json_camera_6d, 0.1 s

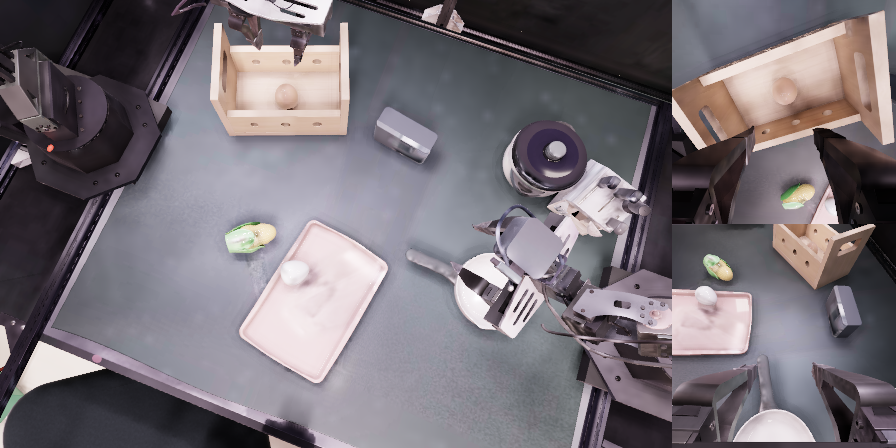R 176 31 575, -57 -31 76, 56 -82 8, 54. L -83 -250 619, -2 22 98, 95 32 -5, 49. Camera 708, 1 -22 -98
{"right": {"position": [0.176, 0.031, 0.575], "rotation": [-0.599, -0.471, -0.648, 0.559, -0.825, 0.082], "gripper": 0.054}, "left": {"position": [-0.083, -0.250, 0.619], "rotation": [0.326, -0.921, 0.212, 0.945, 0.321, -0.055], "gripper": 0.049}}

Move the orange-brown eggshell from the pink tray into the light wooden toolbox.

{"done": true}
